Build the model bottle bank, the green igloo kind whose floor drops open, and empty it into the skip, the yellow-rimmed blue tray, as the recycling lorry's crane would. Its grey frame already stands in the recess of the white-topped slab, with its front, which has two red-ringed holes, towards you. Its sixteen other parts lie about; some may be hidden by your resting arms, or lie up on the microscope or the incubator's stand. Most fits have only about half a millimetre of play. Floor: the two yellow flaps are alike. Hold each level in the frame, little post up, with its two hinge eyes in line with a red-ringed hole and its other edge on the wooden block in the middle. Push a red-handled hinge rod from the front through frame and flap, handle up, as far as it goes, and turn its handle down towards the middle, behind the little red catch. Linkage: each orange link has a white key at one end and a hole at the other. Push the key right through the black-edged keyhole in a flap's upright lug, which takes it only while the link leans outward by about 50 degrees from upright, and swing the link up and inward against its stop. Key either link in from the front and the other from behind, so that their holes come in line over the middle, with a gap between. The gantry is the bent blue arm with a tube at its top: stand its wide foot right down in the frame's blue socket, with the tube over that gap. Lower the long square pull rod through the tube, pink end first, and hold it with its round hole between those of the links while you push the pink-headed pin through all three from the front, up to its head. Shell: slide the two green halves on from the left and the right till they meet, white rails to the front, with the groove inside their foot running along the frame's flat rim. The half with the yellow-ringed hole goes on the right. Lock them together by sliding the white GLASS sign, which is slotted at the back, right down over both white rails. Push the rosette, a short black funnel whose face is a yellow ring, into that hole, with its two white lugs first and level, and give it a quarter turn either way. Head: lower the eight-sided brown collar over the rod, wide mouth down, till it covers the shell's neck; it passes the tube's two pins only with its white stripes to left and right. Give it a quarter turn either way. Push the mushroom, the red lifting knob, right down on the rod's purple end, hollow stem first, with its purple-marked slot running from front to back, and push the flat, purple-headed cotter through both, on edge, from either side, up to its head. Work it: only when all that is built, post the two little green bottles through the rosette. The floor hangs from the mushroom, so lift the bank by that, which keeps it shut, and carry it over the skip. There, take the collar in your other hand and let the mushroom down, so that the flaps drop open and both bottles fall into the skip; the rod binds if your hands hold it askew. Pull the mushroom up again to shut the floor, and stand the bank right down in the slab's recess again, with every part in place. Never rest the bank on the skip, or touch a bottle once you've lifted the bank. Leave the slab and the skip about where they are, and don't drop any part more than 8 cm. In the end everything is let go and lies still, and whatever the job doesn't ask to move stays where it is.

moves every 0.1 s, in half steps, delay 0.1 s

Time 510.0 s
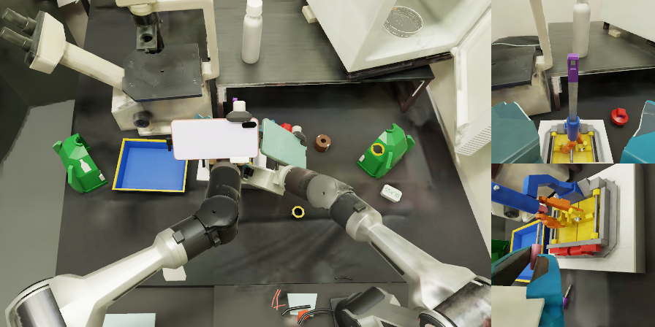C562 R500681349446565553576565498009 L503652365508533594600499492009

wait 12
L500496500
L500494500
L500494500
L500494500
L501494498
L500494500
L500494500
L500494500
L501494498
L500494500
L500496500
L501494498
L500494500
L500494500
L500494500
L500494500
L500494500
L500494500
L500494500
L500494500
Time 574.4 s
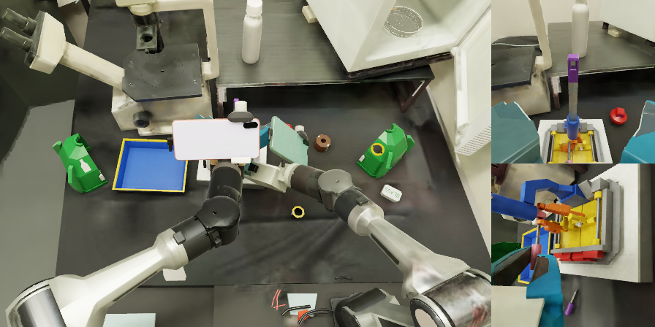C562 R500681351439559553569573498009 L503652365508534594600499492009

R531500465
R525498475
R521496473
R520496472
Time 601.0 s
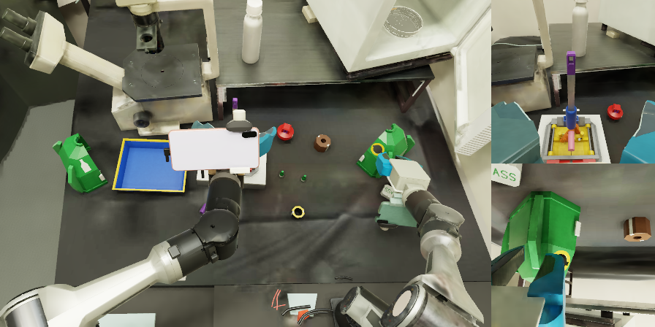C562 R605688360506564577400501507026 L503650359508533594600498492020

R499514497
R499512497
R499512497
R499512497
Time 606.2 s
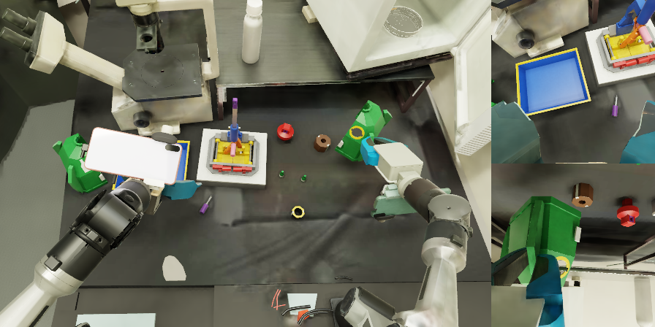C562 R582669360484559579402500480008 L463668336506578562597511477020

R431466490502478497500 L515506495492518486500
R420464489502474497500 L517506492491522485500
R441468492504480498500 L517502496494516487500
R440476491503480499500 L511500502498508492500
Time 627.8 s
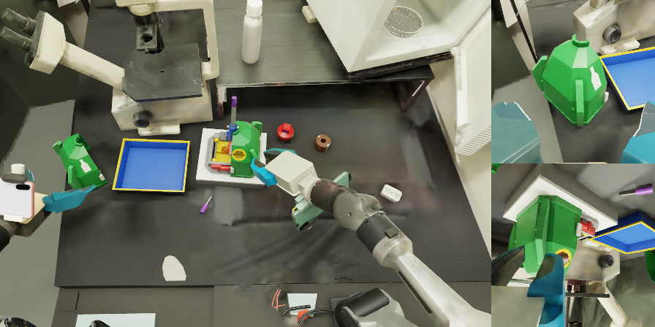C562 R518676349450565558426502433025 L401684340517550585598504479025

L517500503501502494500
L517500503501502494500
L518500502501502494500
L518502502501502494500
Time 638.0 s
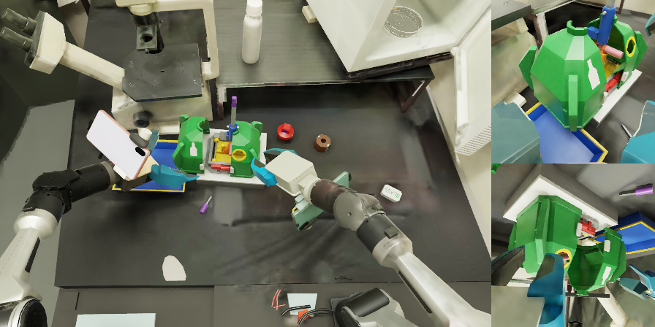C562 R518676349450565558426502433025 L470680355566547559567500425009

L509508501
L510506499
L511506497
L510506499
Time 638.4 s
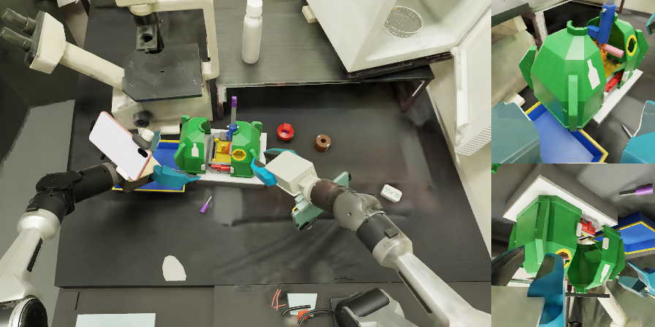C562 R518676349450565558426502433025 L471681355566547559567500426009

L510506499
L507504500
L506504499
L503502499
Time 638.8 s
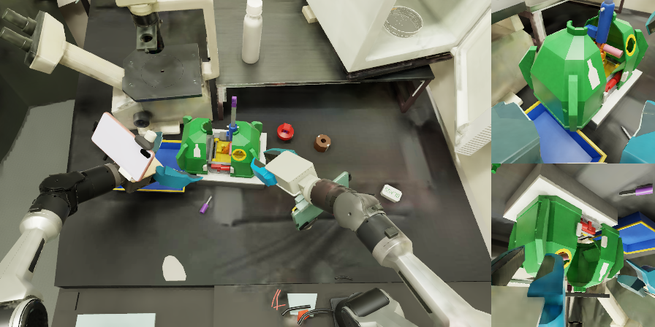C562 R518676349450565558426502433025 L472681355566547559567500426009

L503502499
L503502499
L503502499
L503502499
L503502499
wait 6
L507500500
L513500498
L517500499
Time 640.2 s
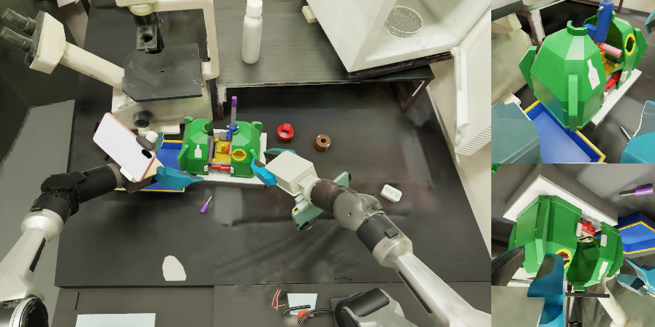C562 R518676349450565558426502433025 L473682355566547558566500425009

L516498501
L515498498
L518500497
L515500495
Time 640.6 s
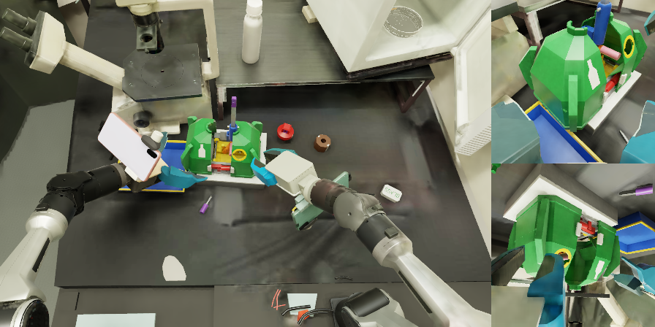C562 R518676349450565558426502433025 L475682356566547559566501425009

L510500495
L508500495
L508500495
L506500494
L506500494
L506500494
L506500494
L506500494
L505500496
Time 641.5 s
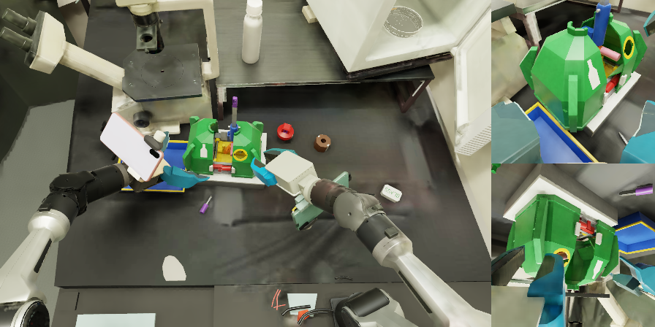C562 R518676349450565558426502433025 L476681356565547559567501425009

L502500497
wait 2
L507500497
L517500496501498498500
L523500497
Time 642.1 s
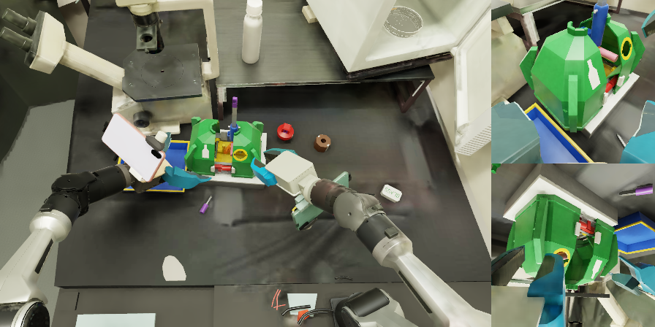C562 R518676349450565558426502433025 L478681355566547559567500425009

L525500497
L524500499
L523500497
L523500497
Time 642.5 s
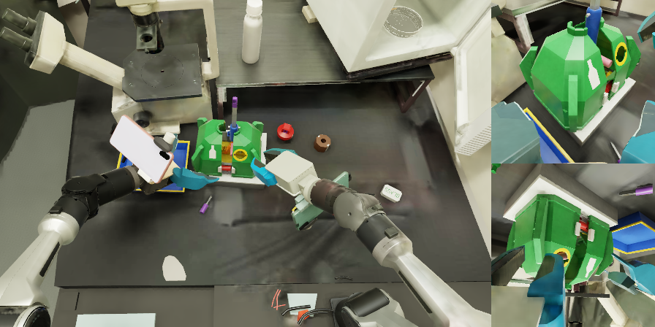C562 R518676349450565558426502433025 L482682355566546559567499426009

L524500496
L518500497
L514500497
L513500498
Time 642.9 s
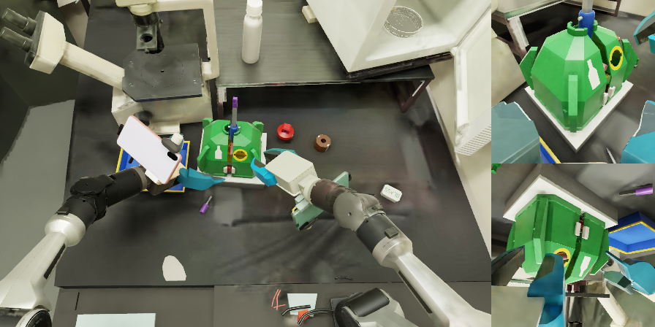C562 R518676349450565558426502433025 L485681355565546560567500426009

L513500498
L515500498
L515500498
L515500498
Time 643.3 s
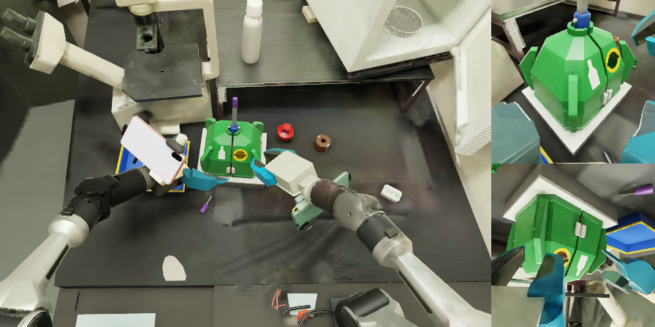C562 R518676349450565558426502433025 L487681355565547560567500426009

L510500499
L506502499
L506502499
L506500499
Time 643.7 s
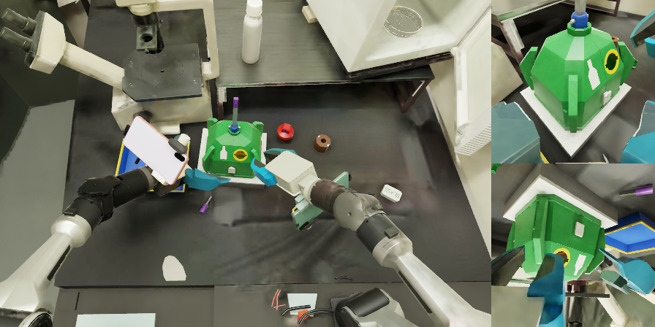C562 R518676349450565558426502433025 L488681355565547560568501426009

L506500499
L506502499
L506500499
L506500499
L506500499
L506502499
L506500499
L506500499
L506502499
L506502499498502499517
L506500499498502499517
L503500499500500500510
hold
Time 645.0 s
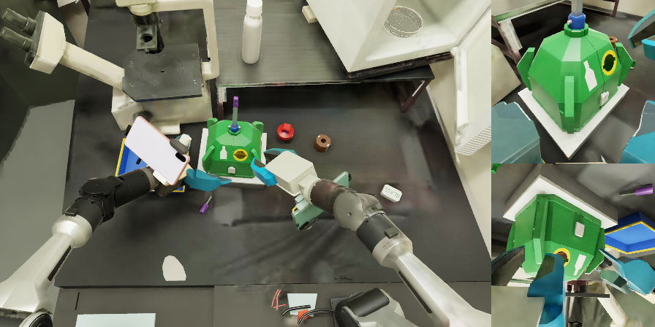C562 R518676349450565558426502433025 L489681354565546560567500426025

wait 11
L495498497
L491496492
L484492488
L482488484
L480488483
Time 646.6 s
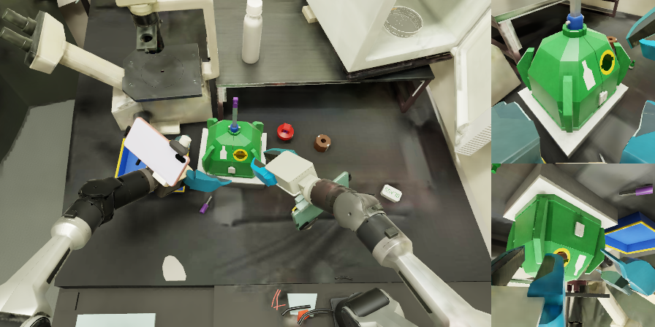C562 R518676349450565558426502433025 L489681353565547560567501426025

L485492486
L487492487
L488492485
L487490483
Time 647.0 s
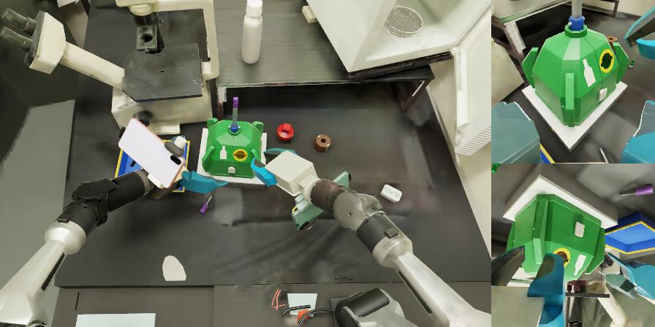C562 R518676349450565558426502433025 L487679352565546560568501426025

L486490484
L490494487
L492496490
L495498492
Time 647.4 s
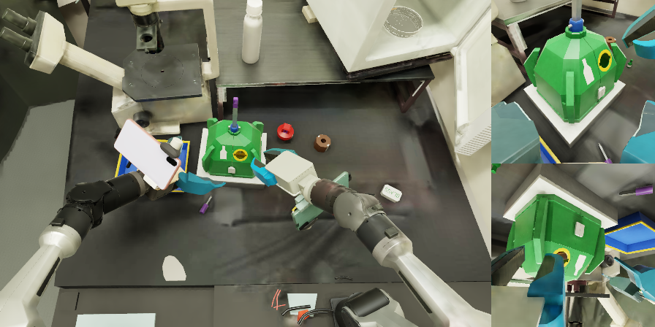C562 R518676349450565558426502433025 L485678351565546560568501426025

L497498493
L497498493
L496498495
L496498495
L494498494
L496498495
L496498495
L497498493
L497498493
L496498495
R529472483495508504507 L494498494
R558442467488514509507 L494498494
R575442459482520506510 L496498495
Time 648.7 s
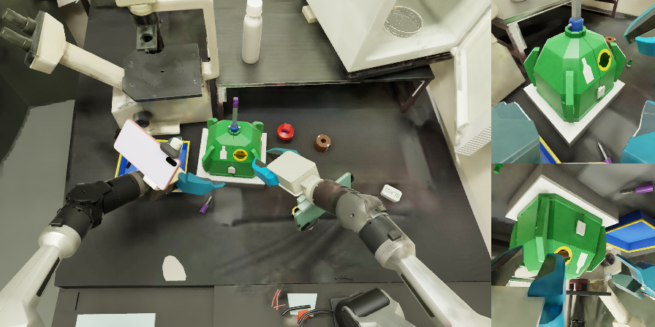C562 R521673348450565558424500435029 L485678351565546560568501426025

R576454460483522501508 L497498493
R575470462485522498500 L497498493
R581484468483526497508 L496498495
R583490469484528495507 L494498494
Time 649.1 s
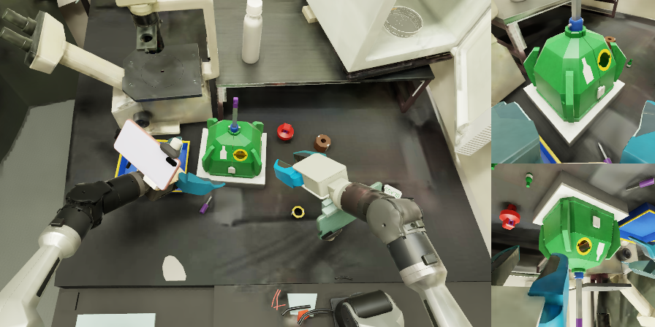C562 R534666342457569559416494446040 L485678350565546560568501426025

R574494475487526494500 L494498494
R576498476487530494508 L496498495
R582500478488532493508 L497498493
R570500482490528494500 L497498493
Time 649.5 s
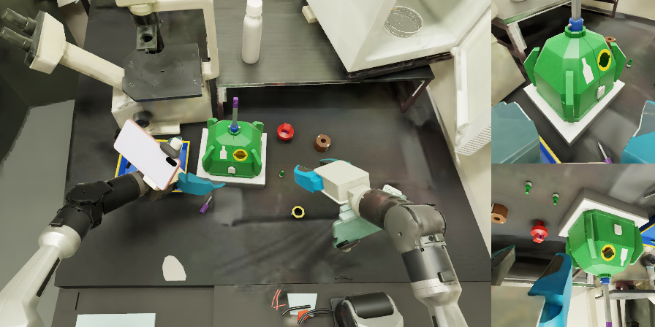C562 R546665338469574559409494460050 L485678350565546560568501426025

R573502484490530494507 L496498495
R579504485490532494507 L496498495
R568502488494528494500 L496498495
R572504490494530494500 L496498495
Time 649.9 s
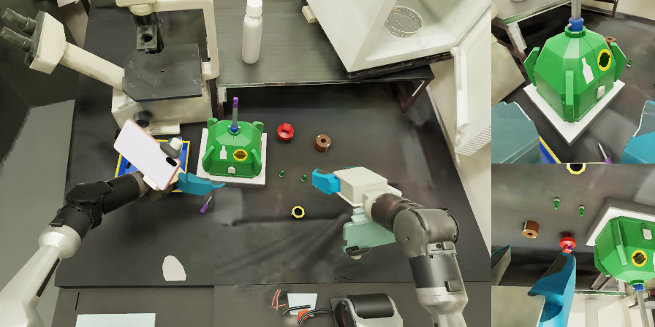C562 R558666336482579559403495477058 L485678350565546560568501426025

R578506492495534492500 L496498495
R568506492494530494500 L496498495
R573508496495530492500 L496498495
R579512497495532492500 L498498496
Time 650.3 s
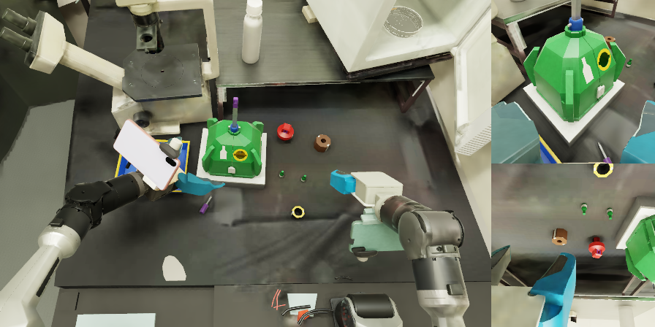C562 R569667335495580559400498494058 L485678350565546560567501426025

R569512498495528492500 L498498496
R573518503496530491500 L498498496
R580524507497532489500 L498498496
R575524511497530489500 L498498496
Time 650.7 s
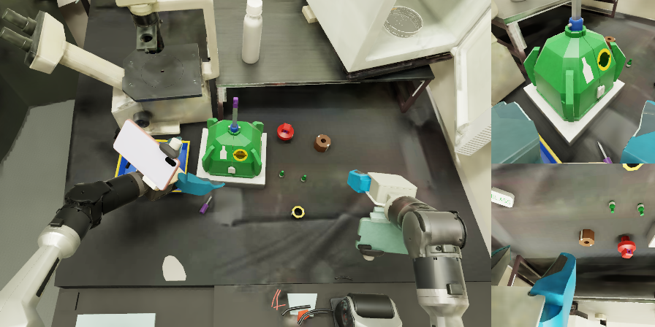C562 R581667334508580559401502510058 L485678350565546560567501426025

R575530520500528488500 L498498496
R575534527500526488500 L498498496
R579538532503526488500
R570548538503520488500
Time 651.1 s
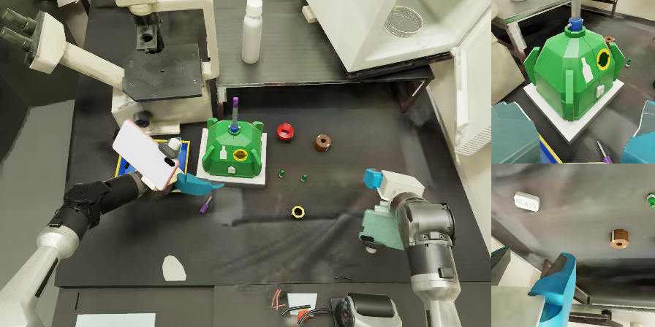C562 R593672337522580556404508526058 L485678350565546560567500426025

R561558542504516490500
R553564544505512491500
R542572538507512497500
R533574530506510501500
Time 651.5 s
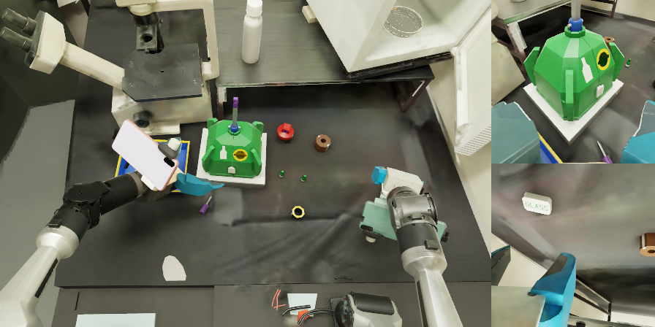C562 R602683343531578554407512536058 L485678350566546560567500426025

R526568523506508506500
R517556518504506505500
R517544506504508505500
R521534496503512507500
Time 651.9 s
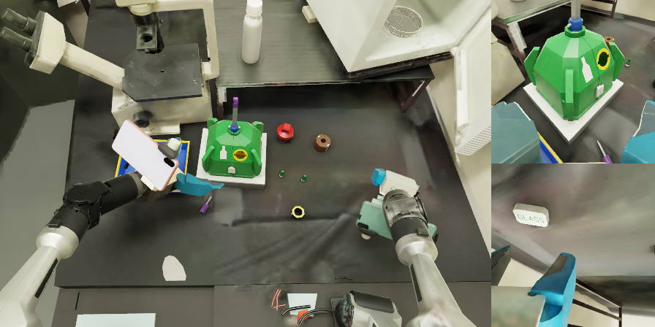C562 R607693346533577555409509541058 L485678350566546560567500426025

R521530492503512507500
R518526490501510506500
R512524491500506504500
R512522491500506504500
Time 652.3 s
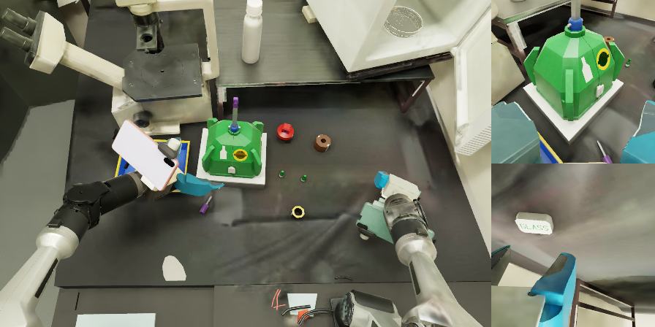C562 R610696344534576555412505547058 L485678350566546560567500426025

R511522493500506504500
R510522492500506504500
R510522492500506504500
R506516494
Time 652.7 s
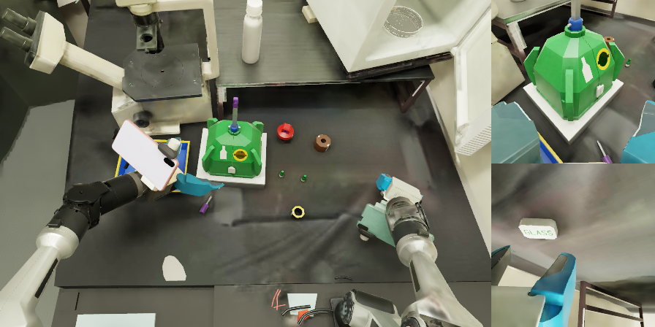C562 R612699343534576555414502551058 L485678350566546560567500426025

R502512497
R501510498
R501510498
R501510498
R499510497
R499510497
R499510497
R498510499
R498510499
R499510497
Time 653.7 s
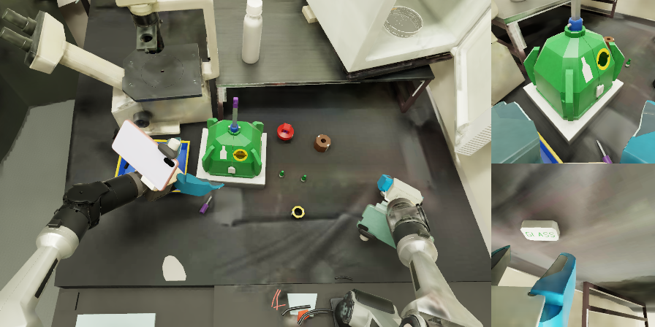C562 R612699343534576555415501552058 L485678350566546560567500426025

R498510499
R498510499
R498510499
R498510499
R498510499
R498510499
R498510499
R498510499
R498510499
R498510499
R498508499
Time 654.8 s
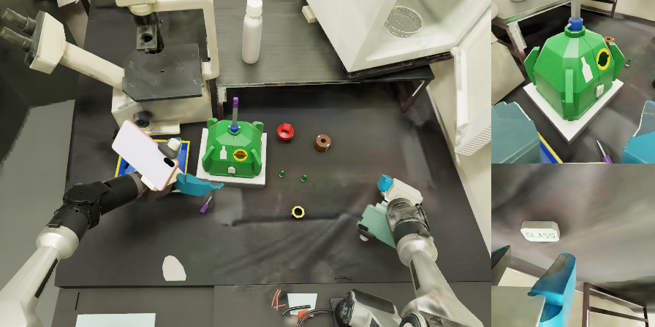C562 R612699343534576555415501552058 L485678350566546560567500426025

R498506499
R498506499
R501518503
R502526504
R504530505
R505526503
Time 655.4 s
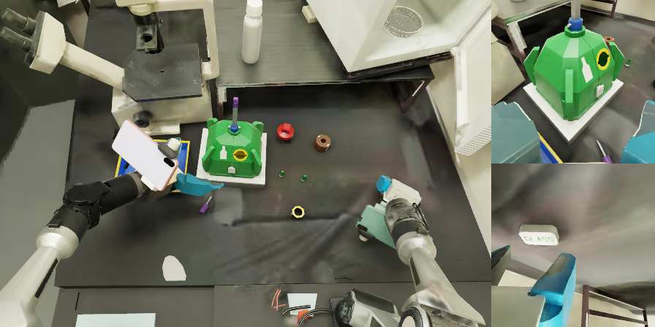C562 R612702343534577554414501552058 L485678350566546560567500426025

R505522503
R503522502498500499500
R503522502
R503518499
